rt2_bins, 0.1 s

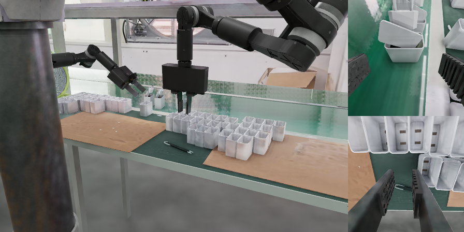R 361 -276 102, 5 1 -100, -5 -100 -2, 21. L 623 75 67, 15 -75 -65, -98 -20 0, 80. Camera -427 -634 366, 85 43 -32, 45 -89 0

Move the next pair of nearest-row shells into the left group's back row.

0 123 116 128 126 129 125 188 128 128 128 128 128 128 0
